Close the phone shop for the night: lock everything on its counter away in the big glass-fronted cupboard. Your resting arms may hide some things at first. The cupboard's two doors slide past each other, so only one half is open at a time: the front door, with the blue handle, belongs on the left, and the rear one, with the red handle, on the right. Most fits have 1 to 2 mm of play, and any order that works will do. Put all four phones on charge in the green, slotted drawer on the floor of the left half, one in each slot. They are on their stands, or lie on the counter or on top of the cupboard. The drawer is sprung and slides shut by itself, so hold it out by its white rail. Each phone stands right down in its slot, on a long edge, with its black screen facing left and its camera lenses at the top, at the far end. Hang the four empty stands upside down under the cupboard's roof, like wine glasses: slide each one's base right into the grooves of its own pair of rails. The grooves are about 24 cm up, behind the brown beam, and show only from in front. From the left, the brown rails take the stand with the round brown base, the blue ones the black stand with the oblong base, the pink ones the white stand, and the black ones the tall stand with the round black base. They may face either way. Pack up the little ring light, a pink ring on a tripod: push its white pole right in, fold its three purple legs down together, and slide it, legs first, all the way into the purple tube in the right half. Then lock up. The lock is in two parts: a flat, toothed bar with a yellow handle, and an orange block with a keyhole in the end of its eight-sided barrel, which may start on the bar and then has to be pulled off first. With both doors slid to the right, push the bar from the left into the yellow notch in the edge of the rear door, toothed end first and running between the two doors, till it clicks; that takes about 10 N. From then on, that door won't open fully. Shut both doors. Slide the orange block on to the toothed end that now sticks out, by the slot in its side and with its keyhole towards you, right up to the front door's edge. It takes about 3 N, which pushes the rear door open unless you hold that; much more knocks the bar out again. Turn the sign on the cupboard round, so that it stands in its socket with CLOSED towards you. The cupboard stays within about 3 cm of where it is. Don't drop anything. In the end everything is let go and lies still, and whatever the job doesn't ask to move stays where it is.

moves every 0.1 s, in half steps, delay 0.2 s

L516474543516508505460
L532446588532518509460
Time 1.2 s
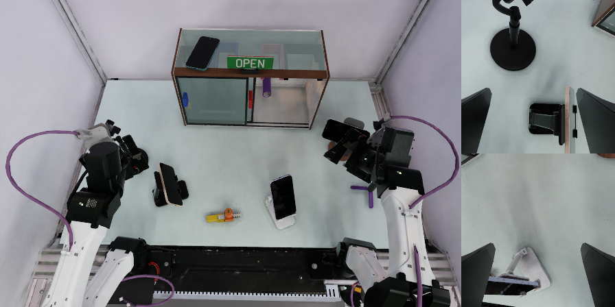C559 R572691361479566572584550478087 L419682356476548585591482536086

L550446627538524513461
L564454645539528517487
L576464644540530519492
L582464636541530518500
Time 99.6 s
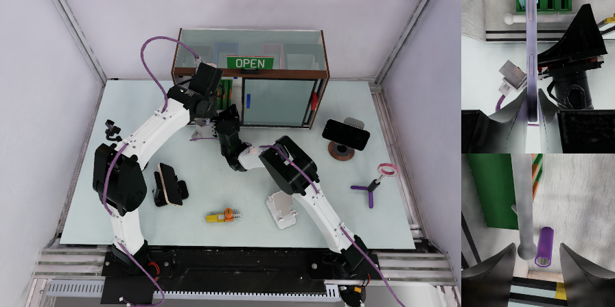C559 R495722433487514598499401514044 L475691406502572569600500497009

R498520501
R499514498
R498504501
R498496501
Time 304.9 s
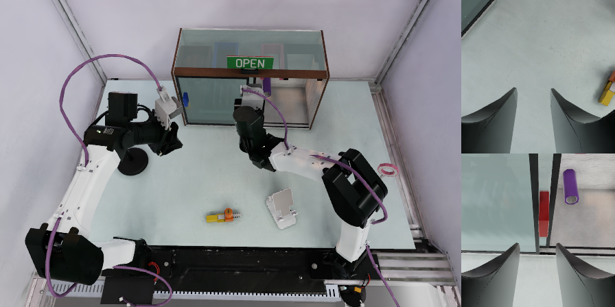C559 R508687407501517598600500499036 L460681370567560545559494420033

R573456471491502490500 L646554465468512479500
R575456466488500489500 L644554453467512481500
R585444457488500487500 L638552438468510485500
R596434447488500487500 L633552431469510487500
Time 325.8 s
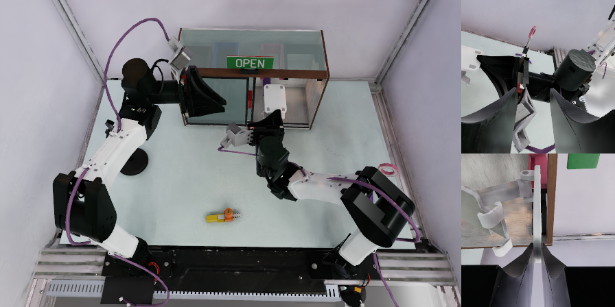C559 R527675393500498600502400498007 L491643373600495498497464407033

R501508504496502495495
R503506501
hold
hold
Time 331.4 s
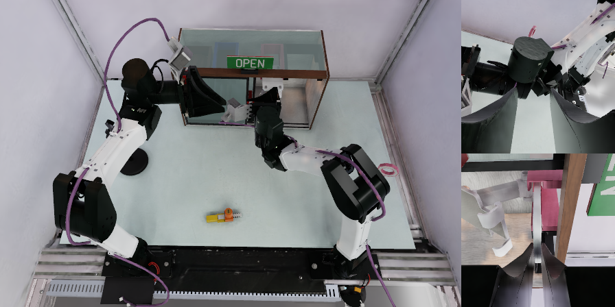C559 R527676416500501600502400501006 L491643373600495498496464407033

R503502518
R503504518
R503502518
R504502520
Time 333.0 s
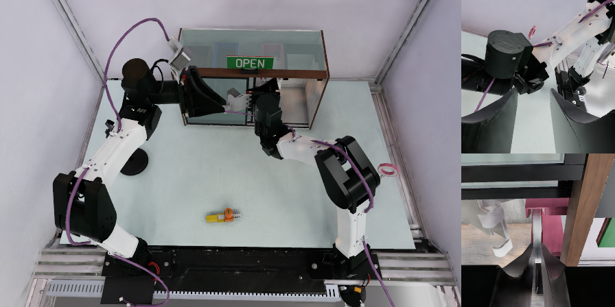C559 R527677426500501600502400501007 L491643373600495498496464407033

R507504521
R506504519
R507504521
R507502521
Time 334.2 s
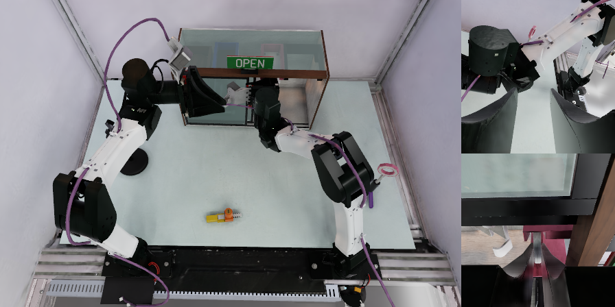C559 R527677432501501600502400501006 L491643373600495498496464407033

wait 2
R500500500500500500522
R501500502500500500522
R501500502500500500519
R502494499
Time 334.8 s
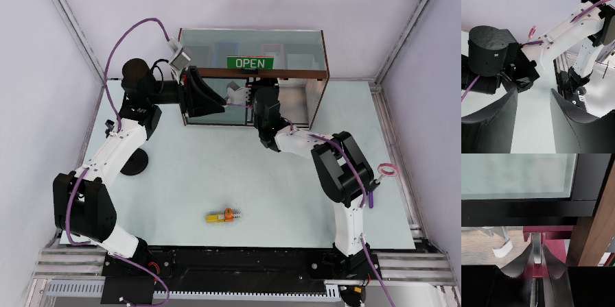C559 R527677432501502600502400502016 L491643373600495498496464407033

R502492499
R502492499
R502492499
R502492499
R502492499
R506482471511504503500
R509472443520506502500
R511470436522508504500
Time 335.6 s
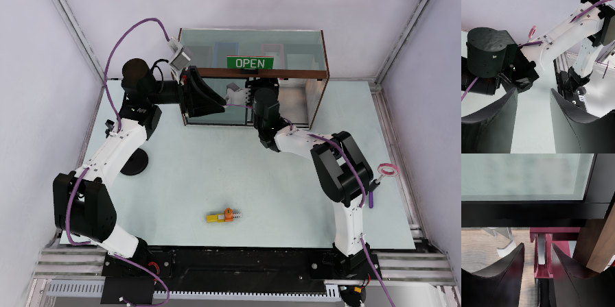C559 R527678432501502600501400502026 L491643373600495498496464407033

R510476424513508502500
R506486425504508501500
R508490426502506499500
R510494438499506498500
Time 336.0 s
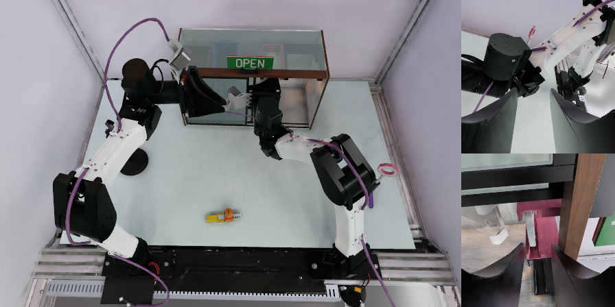C559 R528675426502493600504400493026 L491643373600495498496464407033

R509498447497504497500
R505508455494504495500
R502528460489502491500
R499544465484502488500
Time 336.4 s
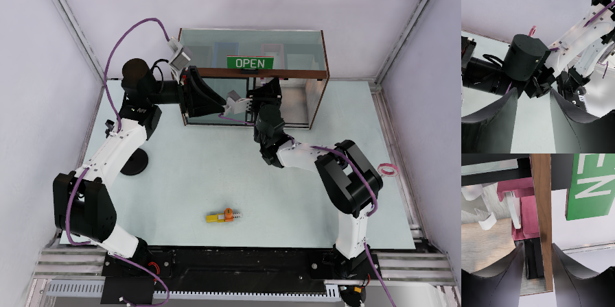C559 R528670419502488599507401488026 L491643373600495498496464407033

R500548466483502486500
R500546466483502486500
R502542466483500486500
R503538470483502486500
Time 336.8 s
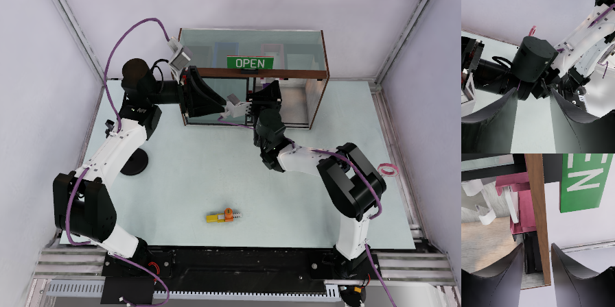C559 R527671415501489599508401489026 L491643373600495498496464407033

R505536475486502488500
R505538482486504488500
R503542484483504486500
R503544484483504486500
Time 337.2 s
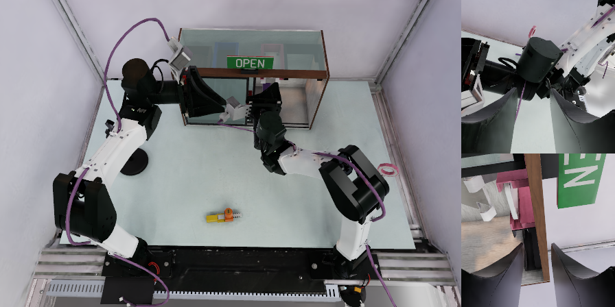C559 R526670413500489599508401489026 L491643373600495498496464407033

R503544484483504486500
R504540486485502486500
R504530492488502489500
R503516497491502492500
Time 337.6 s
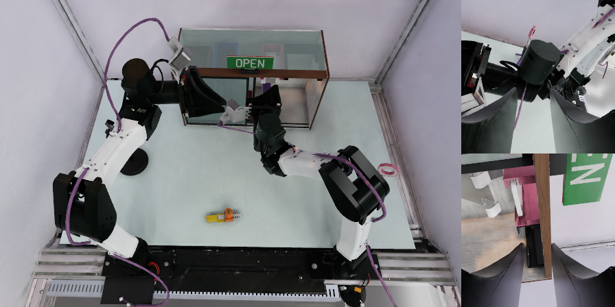C559 R526673412500491600506401491026 L491643373600495498496464407033

R502506499
hold
hold
hold
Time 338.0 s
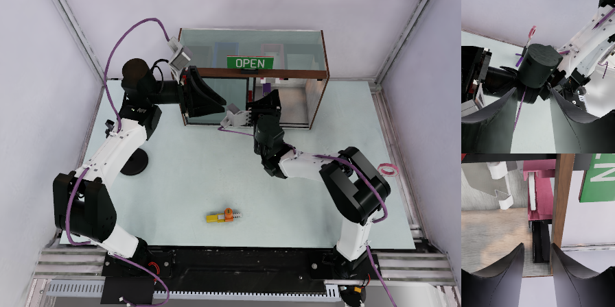C559 R527676411501496600501400496026 L491643373600495498496464407033

hold
hold
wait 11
R518540505483500518540
R540582508462500533540
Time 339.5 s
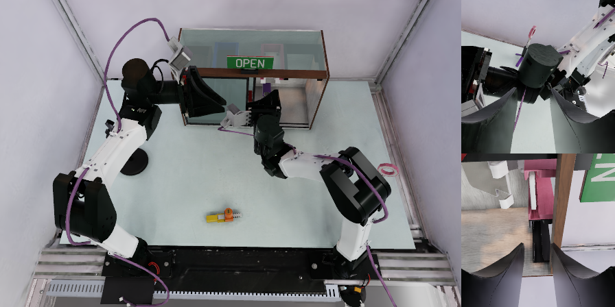C559 R527676411501497600501400497026 L491643373600495498496464407033

R576596508450508549540
R606598503445514559518
R621586491445524565512
R619580477446526569500
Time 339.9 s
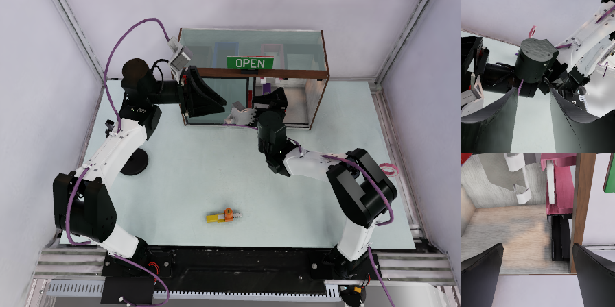C559 R532681412502508600515401508074 L491643373600495498496464407033

R611572465444528570500
R604564459446530569500
R600546450446534569500
R595532443448538569500
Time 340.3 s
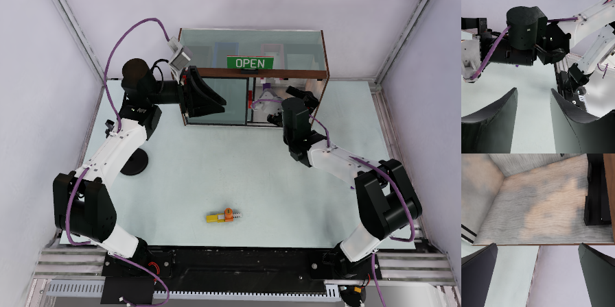C559 R552687410510530595547415522082 L491643373600495498496464407033

R593524429448542567500
R595522416446544567500
R595522395443548564500
R593520381440552563500
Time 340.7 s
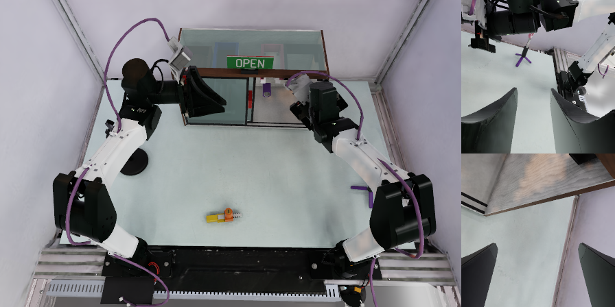C559 R569686405514550585575439524082 L491643373600495498496464407033

R585514362439554561500
R579510350439556559500
R570508336438560557500
R561504326440562556500
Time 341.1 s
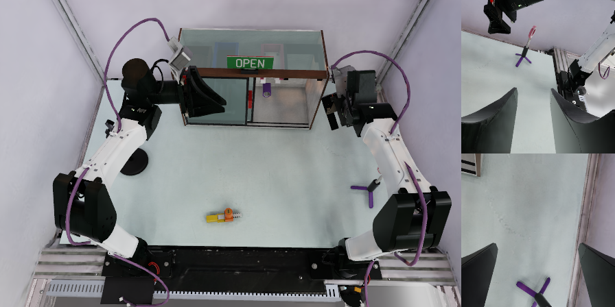C559 R586683393518571569593466510082 L491643373600495498496464407033

R546498326443560553500
R536494327447558550500
R526490347455552543500
R519490366462548539500
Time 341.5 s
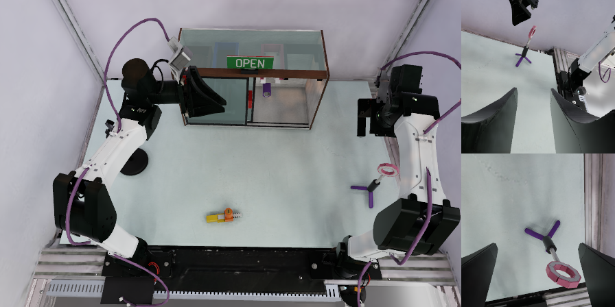C559 R600680373518587547598488485082 L491643373600495498496464407033

R522502411477538528500
R528514449489530518500
R511538469487518512500
R495560472481508512500
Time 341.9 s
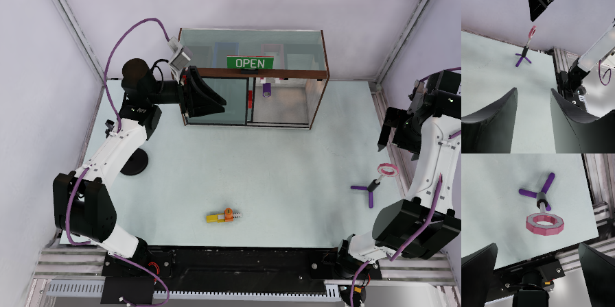C559 R607677357515593533593498463082 L491643373600495498496464407033

R486558477481504512500
R490544482485504511500
R495522491492504507500
R495520491492504507500
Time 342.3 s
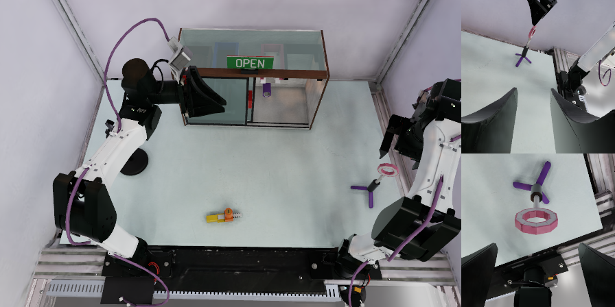C559 R608682354513595527591499458082 L491643373600495498496464407033

R495520489492504507500
R495520489490504507500
R495518489492502507500
R495514491494502506500
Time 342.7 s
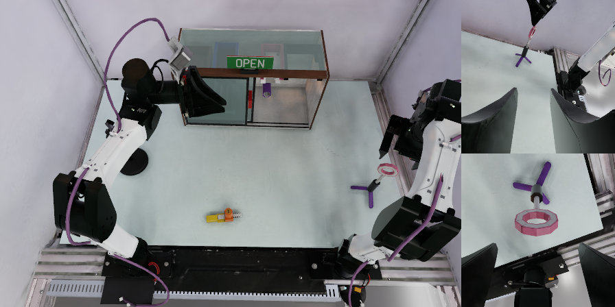C559 R608682354513595527591499458082 L491643373600495498496464407033

R496512493494502506500
R494508495495500504500
R497506497
R499502496
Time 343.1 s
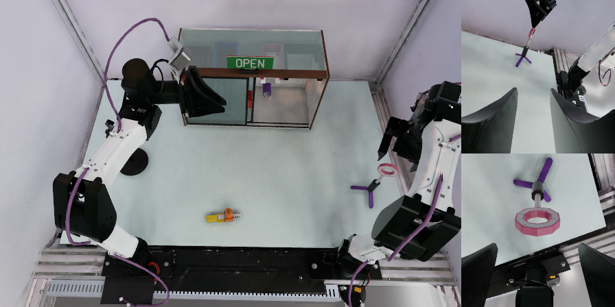C559 R608684354512596526590500457082 L491643373600495498496464407033

R499502496
hold
hold
hold
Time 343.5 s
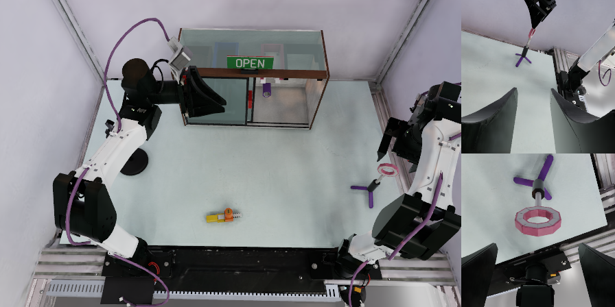C559 R607684353511596524590500457082 L491643373600495498496464407033

hold
R499508498
R498518494498498501500
R499528498
R502526506
R507524515507498496500
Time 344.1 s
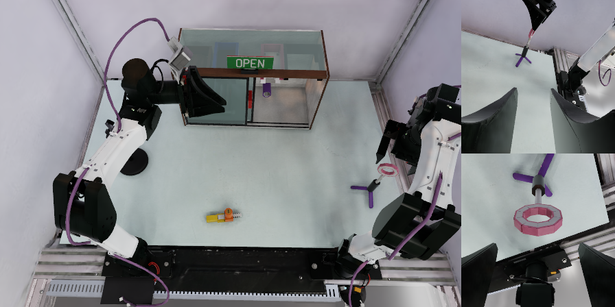C559 R606687352510597521590500457082 L491643373600495498496464407033

R510522520509498495500
R511520522511500495500
R513514521511500495500
R511512522511498495500
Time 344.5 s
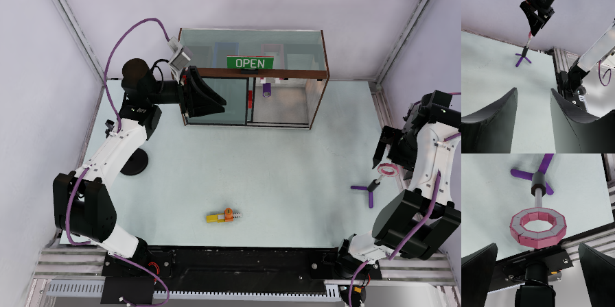C559 R606692351508598518590501457082 L491643373600495498496464407033

R510510520511498495500
R510510520509498495500
R510512518509498495500
R510508518509498495500
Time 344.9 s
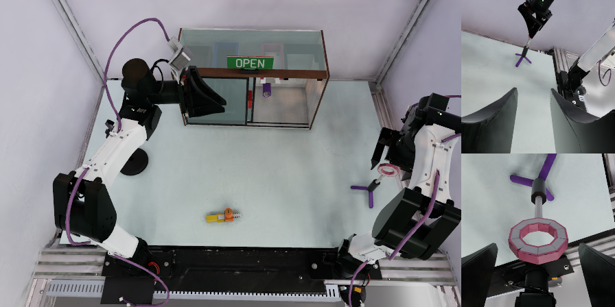C559 R607695352508598519590501457082 L491643373600495498496464407033

R509504516507498496500
R509498514507500496500
R507496515507498496500
R507496515507498496500
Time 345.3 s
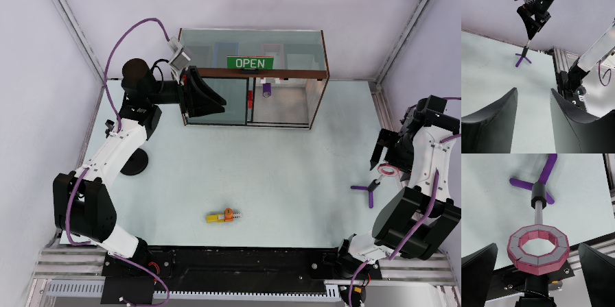C559 R607697353509598520590501457082 L491643373600495498496464407033

R506496513507500496460
R507496510505500496460
R504496507505500496460
R503498503504500499460
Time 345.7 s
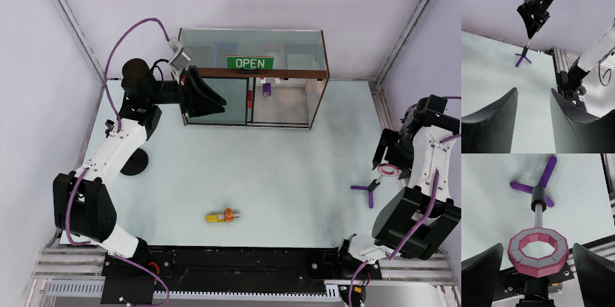C559 R607697354509597521590501457061 L491643373600495498496464407033

R503498501502500499460
R502498499502500499460
hold
hold
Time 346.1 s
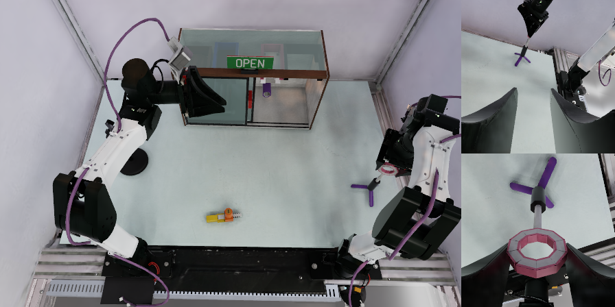C559 R608697355510597523590501457053 L491643373600495498496464407033

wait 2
R496486493498498501490 L528526535513480500540
R494474487494498502490 L556552572525462500540
R484456490496502508490 L587588584537452510540
R475438493498506513490 L603622587541448518515
R462424514512512517490 L600648578546446532509
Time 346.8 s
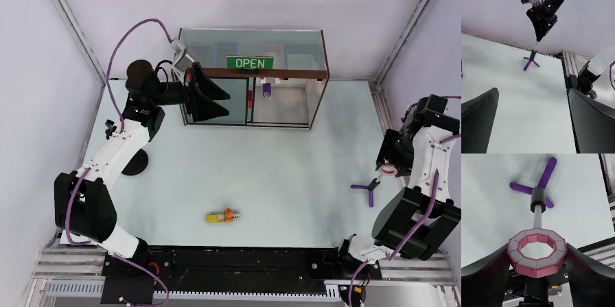C559 R607696354510597522591501457053 L496645375600494504502471404074

R448422529522518523490 L591660570551446541500
R432442551530520530490 L575664552559452553500
R418452567540522536490 L563664539563456562500
R402456577547520544490 L545660522564464570500
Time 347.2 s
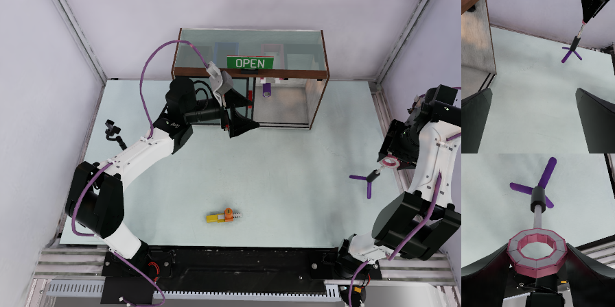C559 R604687357506596529588509454053 L513664381597504523523490403085

R396456583553520548490 L532654509564472572500
R386466578550518558490 L519640500561480573500
R379470576549514564490 L511628495558486572500
R373486563541506571490 L511596495553490561500
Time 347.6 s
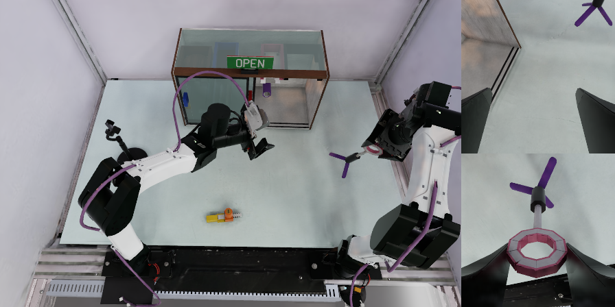C559 R592683365493588547581533451053 L524687379589524538532524408085

R370494553537500572490 L513570494549496550500
R383524528518496564490 L522542504540498534500
R395550508502492554490 L531526513532498521500
R430532505499494538490 L535534525519500513500
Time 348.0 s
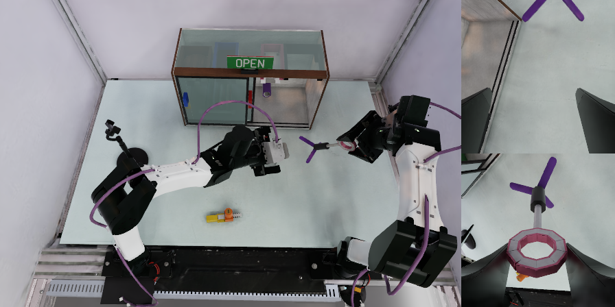C559 R575686370471574560565562455053 L528701375580539546523551417085

R459506509503496524490 L542536533511500507500
R480480517509498514490 L537510532508500500500
R487476519509498510490 L529486526511500495500
R487480512507498508490 L521468521512500492500
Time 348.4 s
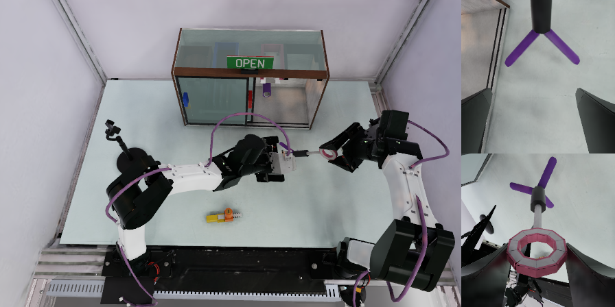C559 R565694369458570557555570454053 L530711376575546548516557419085

R487482511505498509490 L521464519512502490500
R488484508504498507490 L521464519512502490500
R491488505 L520464517512502490500
R495492504 L519468515510500491500
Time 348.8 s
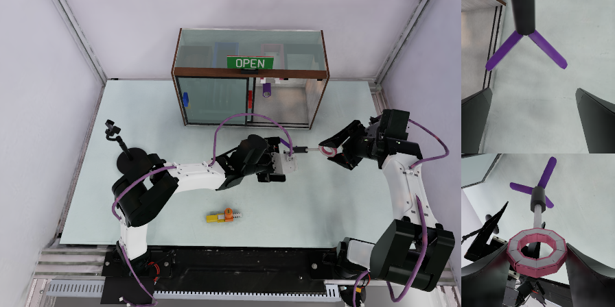C559 R565693370456568559553572456053 L531713377574547548516557419085

R499494504 L512482511506500494500
R501496504 L506496505
R501496504 L501506502
R501496504 L498508501
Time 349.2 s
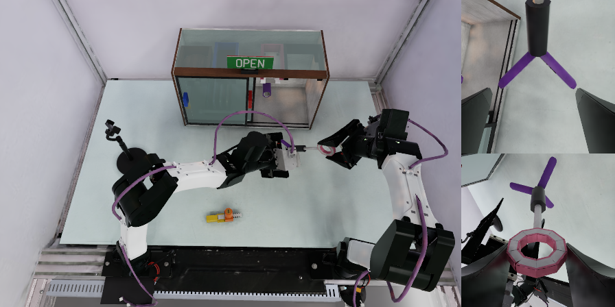C559 R564692370454566559552574457053 L534708379577541550518560422085

R501496504 L498506501
R503498503
hold
hold
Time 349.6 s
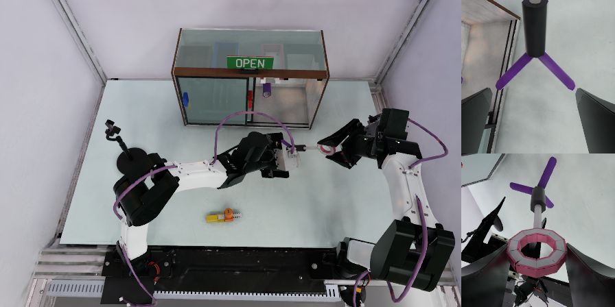C559 R563691371454566560552574457053 L534708379577541549518560422085

hold
L512504505
L526508511499500503500
L536512516
L538516515499500504500
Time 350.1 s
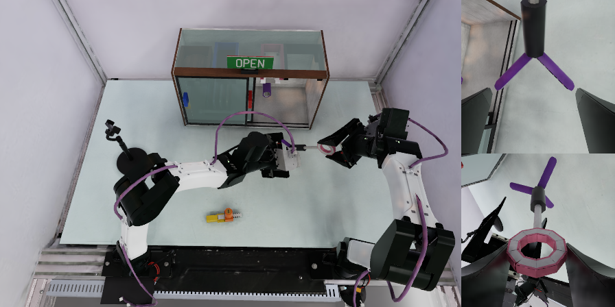C559 R563691371454566559552574457053 L535708379577541550518560422085

L535524512498502507500
L535528510498502507500
L535530510497502505500
L532530509495502506500
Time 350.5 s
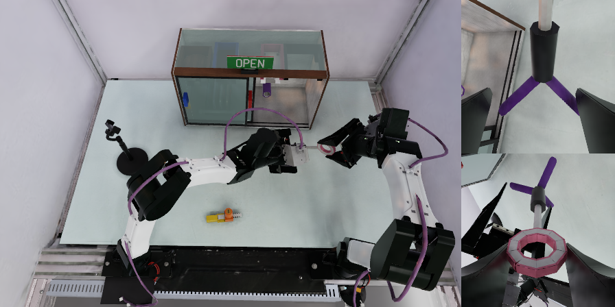C559 R563691371454566559552574457053 L541709384577540550519561423085

L522524504495502506500
L508520500497502505500
L494520495
L489522497497502505482
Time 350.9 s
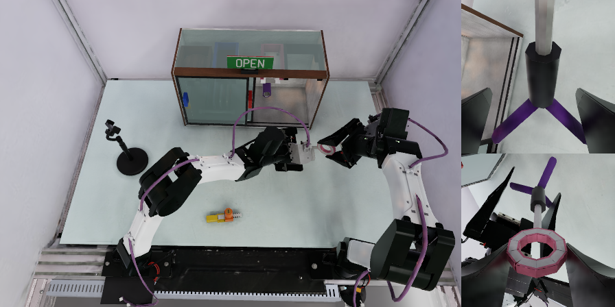C559 R563691371454566559552574457053 L546713387577540550518561423085

L485526500497502505482
L487526498497502503487
L484530497497502503484
L481534500497500505485
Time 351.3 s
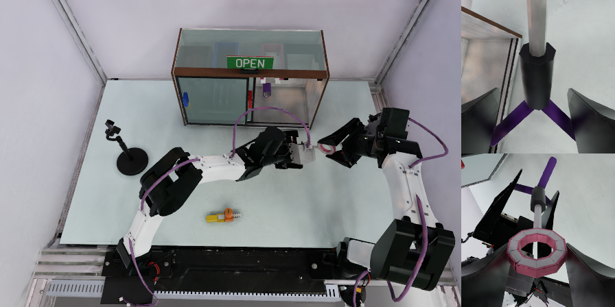C559 R563691371454566560552574458053 L546713387577540550518561423068

R499504496 L478534503497500505476
R501504496 L475536506497498505485
R501504496 L472536505497498505479
R501504497 L474536504495498506488
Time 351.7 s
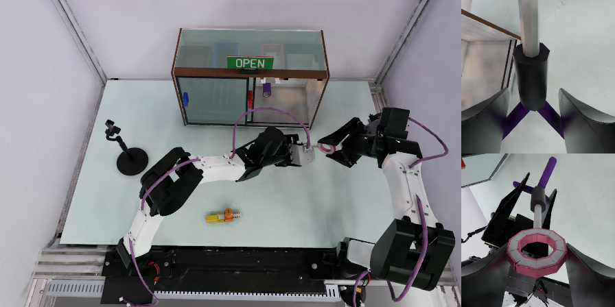C559 R563691371454566560552575458053 L546713387578540549517561423045

R501504497 L476534503495498506489
L478530503495498506500
R502504499 L478530503495498506500
L478528503495498506500
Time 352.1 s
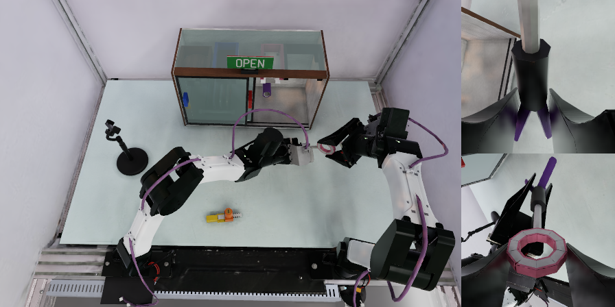C559 R563691371454566560552575458053 L546714387578540549517562423029

L478528503495498506500
L478526503496498508500
L480524504496496508500
L484516503495496506500
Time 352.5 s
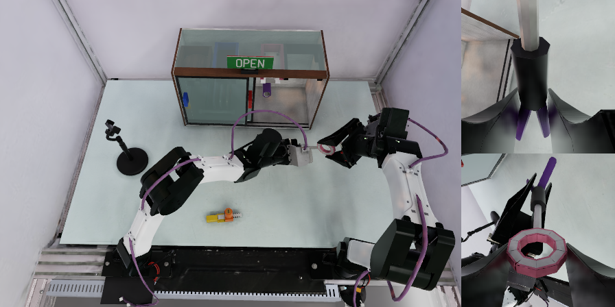C559 R563691371454566559552574457053 L545715387578539548517562423028

L492510500497498505484
L497504499499498503484
L501502496498500501488
L501500497500500500492
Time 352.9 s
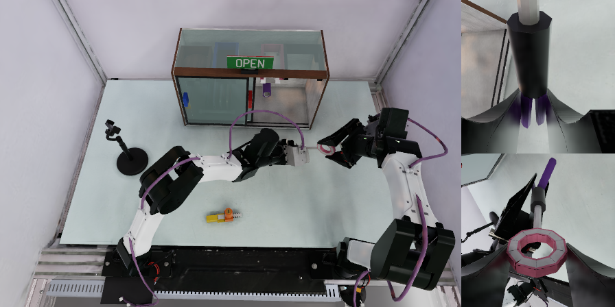C559 R563691371454567559552574457053 L543718388577542548516561422021

L501500497500500500493
L501500497500500500493
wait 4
R500500500500500500526
R500500500500500500526
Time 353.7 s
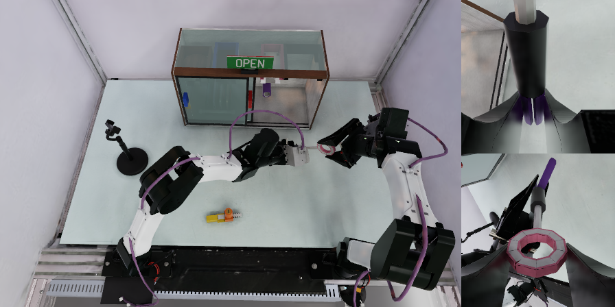C559 R563691371454566559552574457053 L543718387577542548516561422019

R500500500500500500525
L510488497
L516478499504504492490
L518478498504504492490
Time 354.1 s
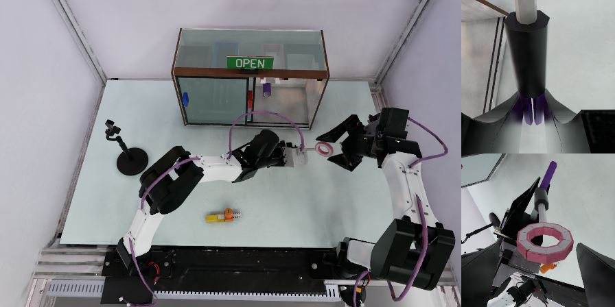C559 R564691371455567559552574457077 L540721387574546549515560421019

L517478501504504492490
L515478502504504492490
L514478504504502492490
R501500496485512513500 L513480502504502492490
R503500495472524525500 L511482503503502495490
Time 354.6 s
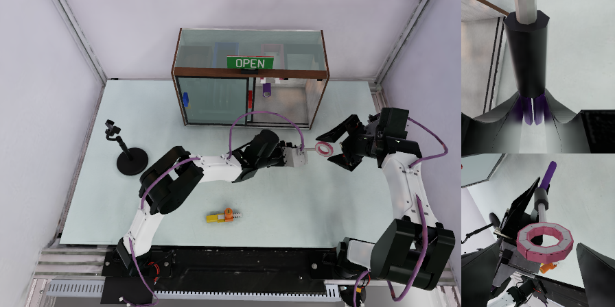C559 R564691371455567559552574457078 L541720387574545550516560422019

R504500492459536538500 L509486501
R506500492451542545500 L507488502
R503498491449546550500 L506490500
R500492492447546550500 L503494501
